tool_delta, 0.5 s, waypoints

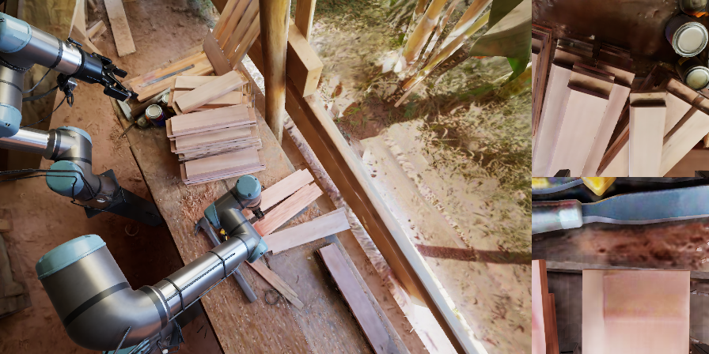R -58 1082 221, 0 100 0, -53 0 85, 81. L -425 698 528, 40 89 24, -50 0 87, 88. Camera 1100, 0 95 31, 100 0 0

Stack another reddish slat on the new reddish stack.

R386511511500500502499 L500500500
